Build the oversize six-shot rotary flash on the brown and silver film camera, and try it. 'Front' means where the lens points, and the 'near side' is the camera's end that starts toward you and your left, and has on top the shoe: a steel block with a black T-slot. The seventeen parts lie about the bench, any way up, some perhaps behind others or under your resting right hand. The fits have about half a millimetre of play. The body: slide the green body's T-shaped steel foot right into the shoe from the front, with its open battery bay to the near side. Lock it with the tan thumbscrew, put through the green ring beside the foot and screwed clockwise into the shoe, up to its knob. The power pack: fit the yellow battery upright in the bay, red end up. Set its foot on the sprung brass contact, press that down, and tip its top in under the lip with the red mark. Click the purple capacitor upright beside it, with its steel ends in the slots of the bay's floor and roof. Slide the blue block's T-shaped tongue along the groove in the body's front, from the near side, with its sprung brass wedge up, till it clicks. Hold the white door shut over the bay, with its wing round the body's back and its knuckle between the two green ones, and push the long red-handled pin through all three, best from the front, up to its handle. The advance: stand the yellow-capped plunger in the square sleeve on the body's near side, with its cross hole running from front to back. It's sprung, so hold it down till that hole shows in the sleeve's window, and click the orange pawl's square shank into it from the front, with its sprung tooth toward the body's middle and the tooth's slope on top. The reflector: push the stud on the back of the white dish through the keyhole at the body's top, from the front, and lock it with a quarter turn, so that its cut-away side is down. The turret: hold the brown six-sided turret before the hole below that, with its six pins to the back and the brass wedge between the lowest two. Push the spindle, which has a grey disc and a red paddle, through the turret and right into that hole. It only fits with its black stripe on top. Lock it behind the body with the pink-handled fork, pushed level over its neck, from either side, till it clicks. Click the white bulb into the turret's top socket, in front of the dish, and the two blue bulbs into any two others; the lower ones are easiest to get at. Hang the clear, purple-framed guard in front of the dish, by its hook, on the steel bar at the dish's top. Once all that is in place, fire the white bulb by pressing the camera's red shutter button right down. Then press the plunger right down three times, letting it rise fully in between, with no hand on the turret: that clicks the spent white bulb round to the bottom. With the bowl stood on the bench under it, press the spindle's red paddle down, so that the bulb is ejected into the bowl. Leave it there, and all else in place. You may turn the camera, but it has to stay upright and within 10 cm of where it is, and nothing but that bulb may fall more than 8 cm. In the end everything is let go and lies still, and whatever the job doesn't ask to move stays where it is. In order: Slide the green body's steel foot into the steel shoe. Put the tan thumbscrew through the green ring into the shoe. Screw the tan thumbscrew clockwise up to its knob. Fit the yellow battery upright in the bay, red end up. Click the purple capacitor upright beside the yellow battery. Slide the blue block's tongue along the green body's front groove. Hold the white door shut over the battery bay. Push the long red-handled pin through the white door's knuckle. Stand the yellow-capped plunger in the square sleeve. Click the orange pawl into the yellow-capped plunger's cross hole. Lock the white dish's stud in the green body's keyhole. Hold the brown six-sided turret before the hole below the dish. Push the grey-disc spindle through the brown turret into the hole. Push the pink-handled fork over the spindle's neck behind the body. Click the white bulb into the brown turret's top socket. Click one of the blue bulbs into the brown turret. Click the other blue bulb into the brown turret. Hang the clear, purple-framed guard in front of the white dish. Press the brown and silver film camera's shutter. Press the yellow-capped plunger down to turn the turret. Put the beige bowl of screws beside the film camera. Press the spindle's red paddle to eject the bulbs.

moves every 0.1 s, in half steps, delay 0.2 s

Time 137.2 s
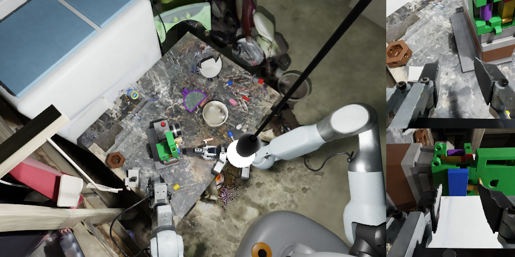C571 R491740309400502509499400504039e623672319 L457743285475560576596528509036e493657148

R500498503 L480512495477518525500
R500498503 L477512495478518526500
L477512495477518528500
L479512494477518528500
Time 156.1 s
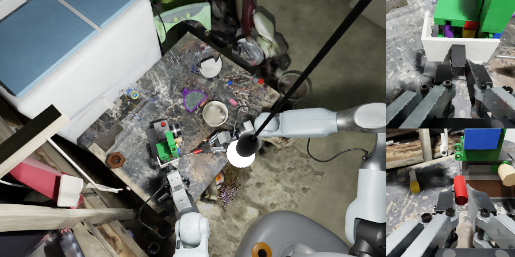C571 R499748310408527470469501595013e642676319 L473741295470561573592499538014e492659155

hold
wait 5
L500502506
L498504511
L498504514
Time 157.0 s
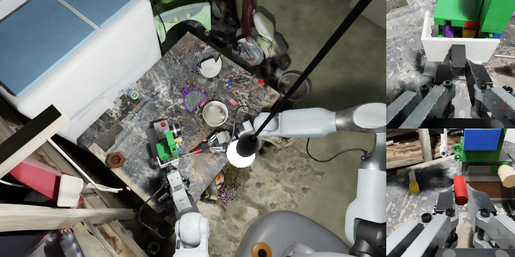C571 R498748310408527470470501595013e641676319 L473741295470561573592499538014e493660156

L496500510
L500498506
hold
hold
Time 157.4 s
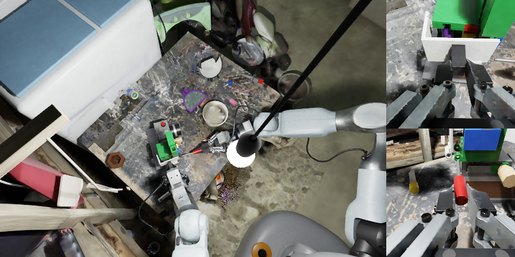C571 R498748310408527470470501595013e641676319 L472742297470561573592499538014e493660158

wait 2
L499502504497500500490
L497502509
L497498509
hold
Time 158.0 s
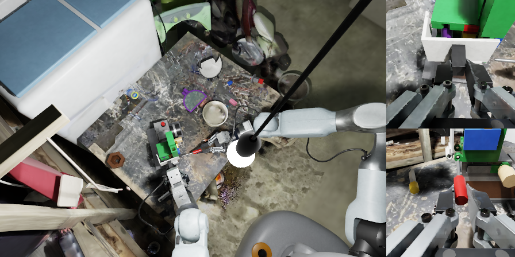C571 R498748310408527470470501595013e641676319 L472742298470562572592500538014e493660158

L503500503
L506500503
L503500503500502500490
L501500501501504499490
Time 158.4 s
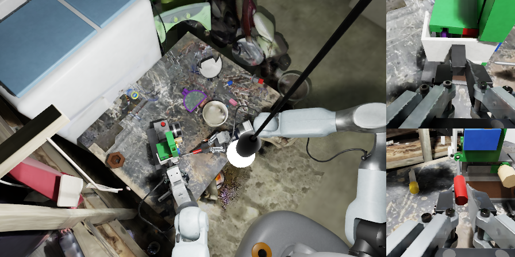C571 R498748310408527470470501595013e641676319 L472742298470562572592500538014e493660159

L499500504501510499490
L496500507500514500490
L497500506500508500490
hold
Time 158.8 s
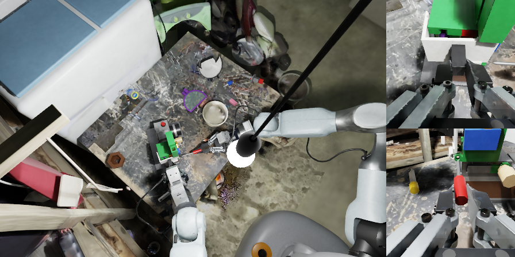C571 R498748310408527470470501595013e641676319 L472742299475562574595500533014e493660159

hold
hold
L497502506
L496500513500504500490
L496500513
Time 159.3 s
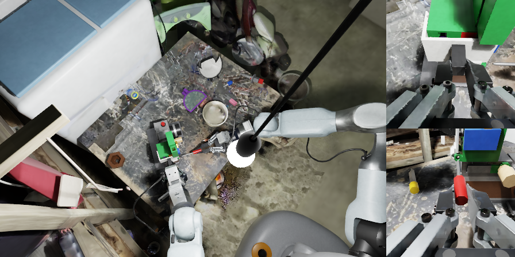C571 R498748310408527470470501595013e641676319 L472742300475562574595500532014e493661159

L497500506
hold
hold
hold
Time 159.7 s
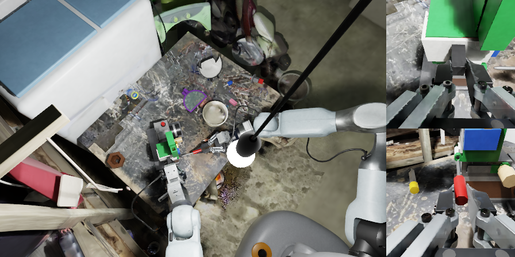C571 R498748310408527470470501595013e640676319 L471742301476562575595499530014e493661160

R496500499
R489500498
R484500496503502500490
R486500498
R494500495
R498500496
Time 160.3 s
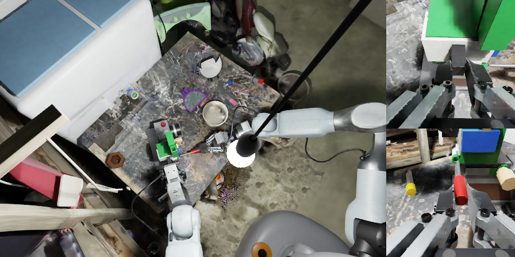C571 R496747310408527472471500596013e639676319 L471742301477562575595499530014e493661160

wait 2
R500502497
R501502496
R501502496
hold
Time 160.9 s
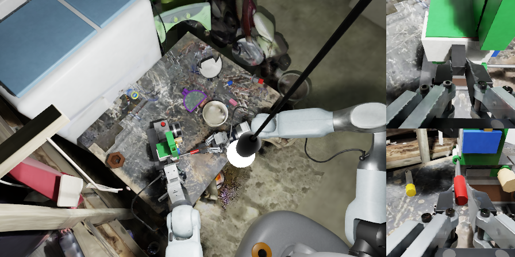C571 R496748310408527472471500596013e638675319 L471742301477562575595499530014e493661160

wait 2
R496500499
R491500497
R487500496
R489500498
R489500498
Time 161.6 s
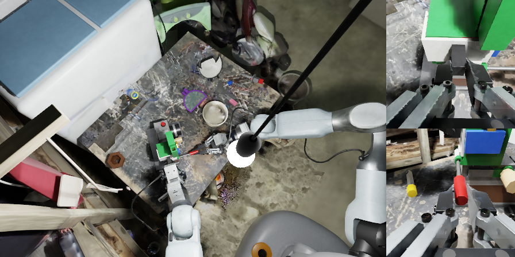C571 R494748309408527472471500596013e637675319 L471742301477562575595500530014e493661160

R489500498
R491500497
hold
hold
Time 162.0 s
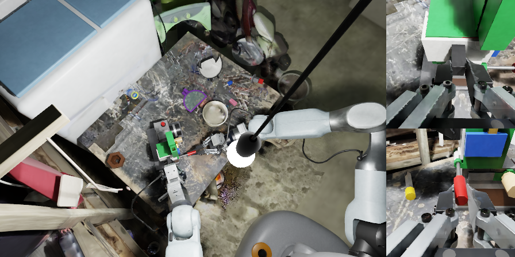C571 R493748309408527472471500596013e635675319 L471742301476562575595500530014e493661160

hold
R489500495
R480500492
R471498490
R471496490
R477498492
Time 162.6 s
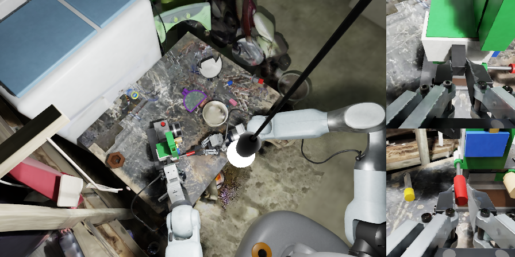C571 R490748308408527472471500596013e633675319 L471742301476562575595500530014e493661160

R480498492
R480498492
R481498494
R483498492
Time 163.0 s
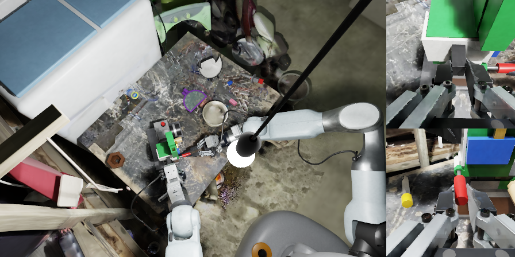C571 R486748307408527472471500596013e629675319 L471742301476562575595500530014e493661160

R483498492
R486498495
R493498496
R497498497
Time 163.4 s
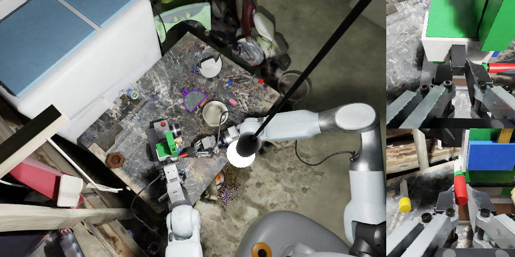C571 R483748306408527472471500596013e626675319 L471742301476562575595500530014e493661160

R497498497
R497498497
R497498497
R497498497
R497498497
R497498497
R497498497
R497498497
R497498497
R497498497
R497498497
R497498497501498501515 L503500500500500500515
R497498497501498501515 L503500500500500500515
R499498499500500500512 L501500501500500500513
R500500503500502500505 L500500500500500500505
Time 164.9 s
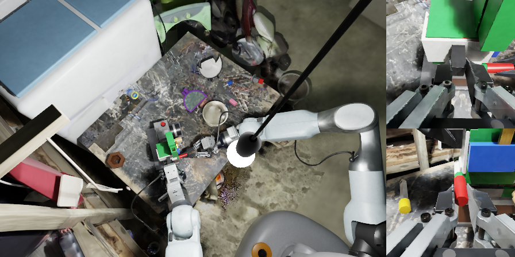C571 R483748305408527471470500595021e626675319 L471742301476562575595500530022e493661160

hold
hold
hold
hold
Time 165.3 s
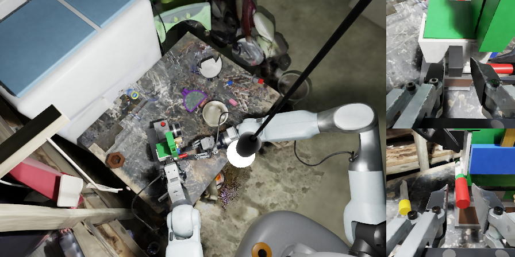C571 R483748305408527472471500596026e628674319 L471742301476562575595500530027e493660159

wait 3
R524494509 L505486480
R549488515 L510472463
R560488507501496496500 L507460460
R556490487504492490500 L507462466
R554490466507488487518 L498454468
R554492452508484483517 L492446468
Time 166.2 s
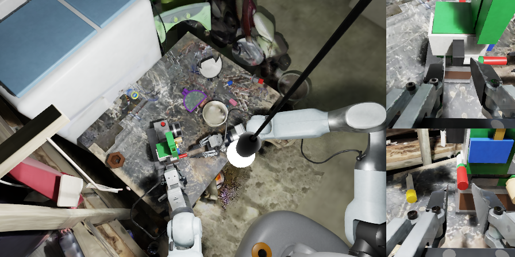C571 R493746306410531470468499595026e636673319 L472735294476562575595500530027e493657152

R541494459507486484513 L489452476
R521498463508486486505 L489450476
R513512457509486481500 L486444471
R507512460509486484500 L482442475
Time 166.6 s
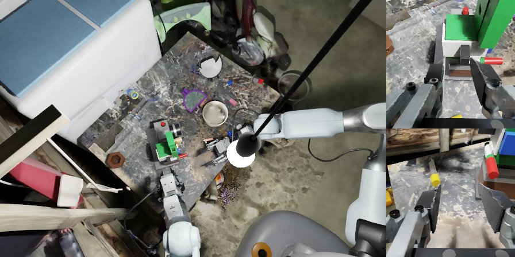C571 R502746298417543463459498591042e642670317 L470727288477562575595500530027e495653145

R493518461509486484500 L482442475
R482530464509486481500 L484440471e525464471
R478528468509488484500 L481440474e526462475
R465532476509490484500 L487468485
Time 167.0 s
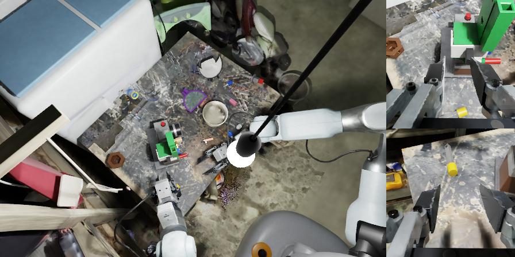C571 R501750289428555458449498586043e635664316 L467715283477562575595499530027e497649139

R455540475511490483500 L493496493
R451538476509490484500 L499504499
R468524487505494491500 Le510482507
R472518495504496493500 Le514480508
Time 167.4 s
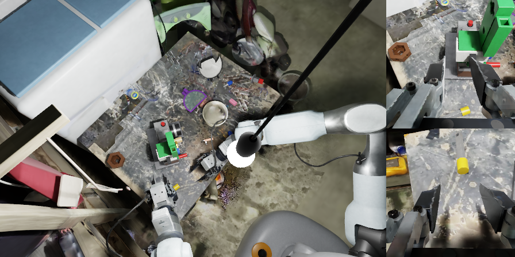C571 R493758283438566457442499582043e618660314 L466711281477562575595499530027e500645137

R470518497504496493500
R469516495504496496500
R476514499503498497500
R482514499501500496500
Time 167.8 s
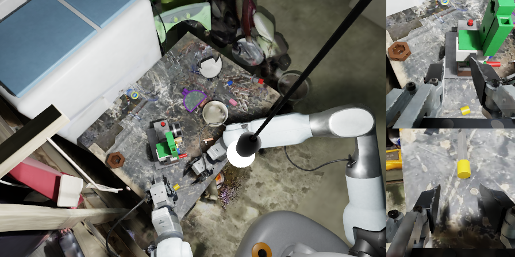C571 R488760282442569457440499580043e610660312 L466711281477562575595500530027e502643138

R483510498 Le513484507
R486508498501498496500 Le513480507
R486508498
R484508499
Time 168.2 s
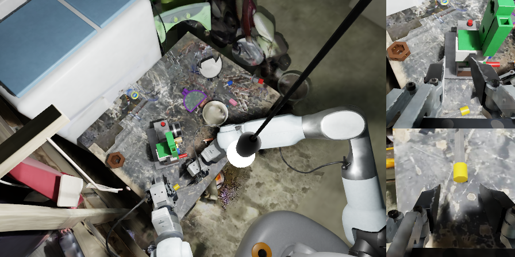C571 R486763281444571457439500579043e605660311 L466711281477562575595500530027e502642138

R487508499501500499500
R492506500e484496493
R494500500
hold
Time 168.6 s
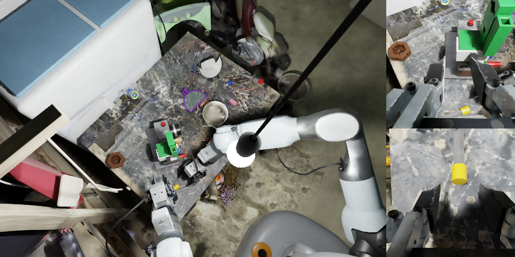C571 R483764281445572458439500579043e602661310 L465711281476562575595500530027e503641139

R497498503
R497498503
hold
hold
hold
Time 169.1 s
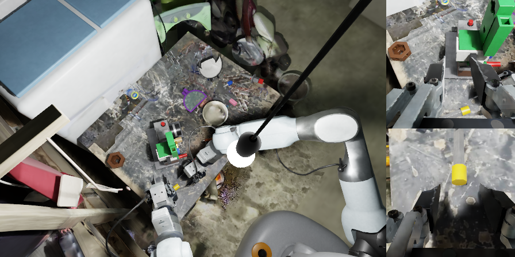C571 R483764281445572458439500579043e601660310 L465711281476562575595500530027e503641139

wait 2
R488516489
R477532481499500499500
R472544474
R471542478497500497500
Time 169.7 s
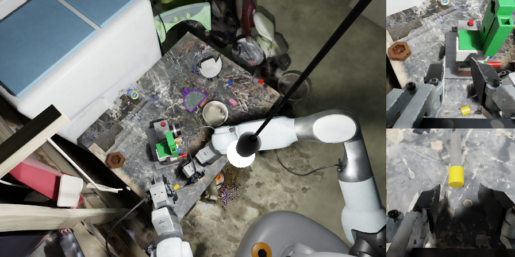C571 R481767279445572458439500579043e598662309 L465711281476562575595500530027e503641139

R481526485
R491514492
R494508495
R496506496
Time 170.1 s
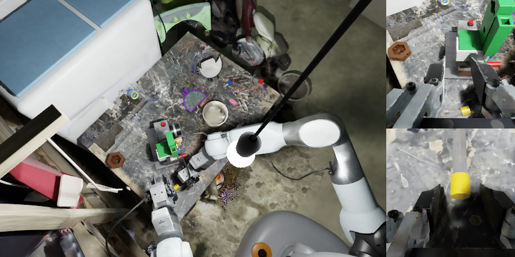C571 R477772277446572457439501579043e592665308 L465711281476562575595500530027e503641139

R498504496
R499502499499500501460
R500502497499500501460
R501502499500502500467
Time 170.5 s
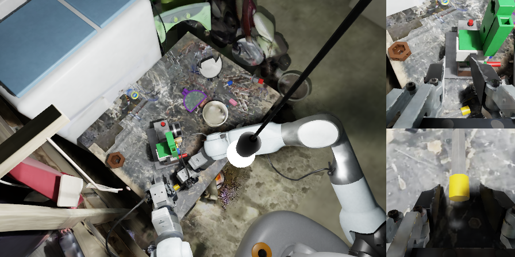C571 R476773276446572457439501579027e591666308 L465711281476562575595500530027e503641139

R501502499500502500481
R504502496499500499480
R503502497499498499480
R503490497
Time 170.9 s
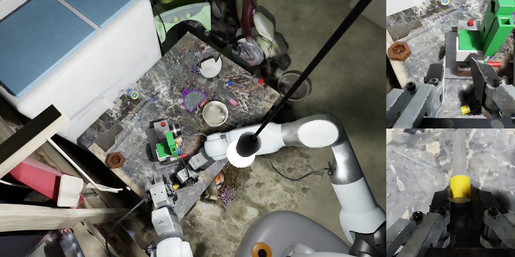C571 R476773276445572457439501580021e592665308 L465711281476562575595500530027e503641139

R500478500
R500458500
R500446497
R500464497
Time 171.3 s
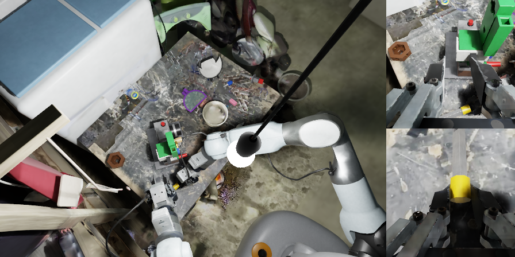C571 R476769276446572457439502579021e592664308 L465711281476562575595500530027e503641139

R501486496
R504502496
R504504496
R504502496
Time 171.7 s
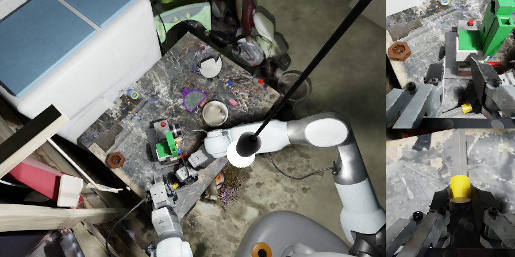C571 R476764276445572457439501579021e594661308 L465711281476562575595500530027e503641139

R503502497
R503502497
hold
hold
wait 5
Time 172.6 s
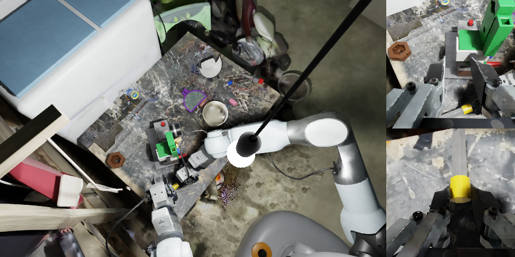C571 R476764276446572457439502579021e594660307 L465711281476562575595500530027e503641139

hold
R507474504513490501490
R514448505526480502490
R510428507528476505490
R511434505528474505490
R512442511530474503490
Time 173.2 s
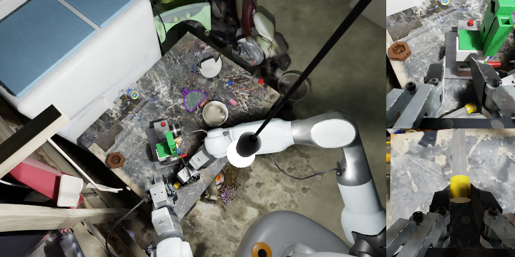C571 R479755277450578462429489569021e596653304 L465711281476562575595500530027e503641139

R509440508530474503490
R507438510530474503490
R507440512530474503490
R506442514528476505490
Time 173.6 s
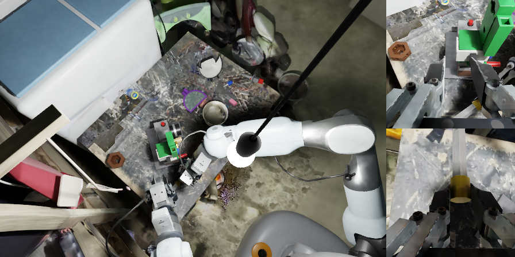C571 R481745279455583469419476553021e598644299 L465711281476562575595500530027e503641139

R505442515528476505490
R505442515528474502490
R503442514530474503490
R499442518530476506490
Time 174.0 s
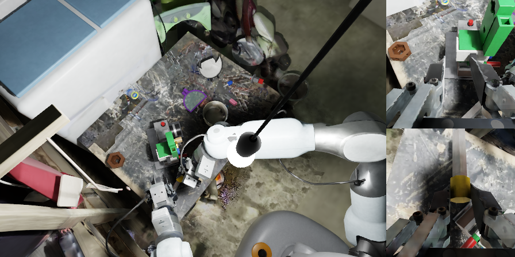C571 R483734281458588478411466531021e600636293 L465711281476562575595500530027e503641139

R502444516530476503490
R503448514528476502490
R501446517530474503490
R499448521530474503490
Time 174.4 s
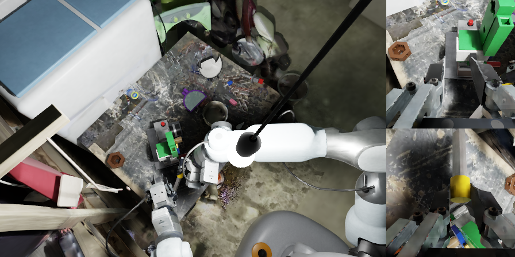C571 R484723283459591489409460507021e601629286 L465711281476562575595500530027e503641139

R498448520530476503490
R496450521528476505490
R496450519528476505490e514486488
R495452520528476502490
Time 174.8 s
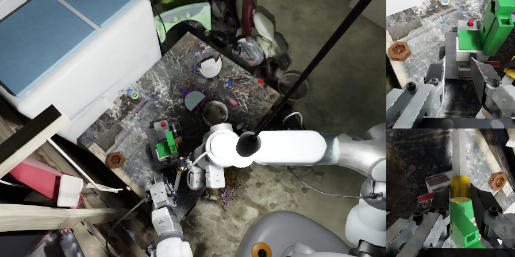C571 R484714287458591501411459481021e603625281 L465711281476562575595500530027e503641139

R495452514527474503490
R494452519528474505490
R495454520530476503490
R496460519528476502490
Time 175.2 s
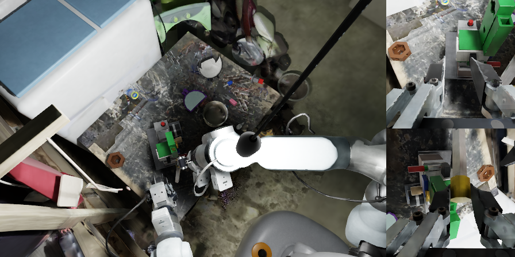C571 R483704292454588511418463458021e606622279 L465711281476562575595500530027e503641139

R495460520528474502490e514498502
R494460521528474502490e516500509
R491460516527474503490
R492462517527476503490
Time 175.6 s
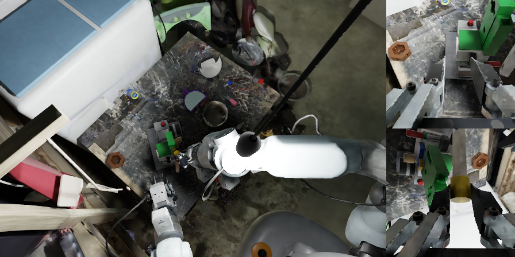C571 R482696296450584521428473436021e609620277 L465711281476562575595500530027e503641139

R492464520527476503490
R491468522528474502490
R488472522528474502490
R491484516521482504490e510508518
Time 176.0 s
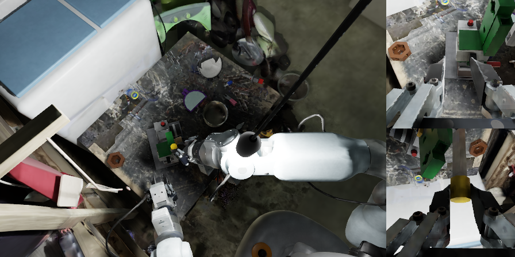C571 R479688301443577529444489418021e612620278 L465711281476562575595500530027e503641139

R493496513514488502490e508510518
R493502510511488500490
R495504511513488498490
R497502509508492500490
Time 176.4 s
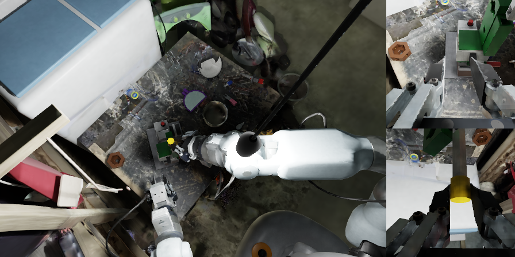C571 R477687304439573531451497413021e613621280 L465711281476562575595500530027e503641139

R501504501
hold
hold
hold
